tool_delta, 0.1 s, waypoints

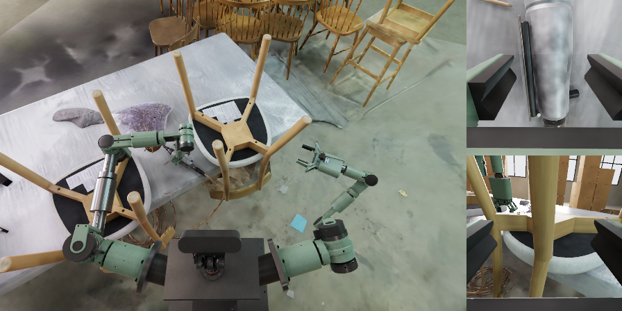R 338 992 598, -91 0 41, 41 -8 91, 75. L -236 1132 642, -20 97 13, 62 2 79, 59. Camera 1174, 2 86 50, 100 -2 0

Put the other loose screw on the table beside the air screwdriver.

R500501501500500500500 L514486478498494542465
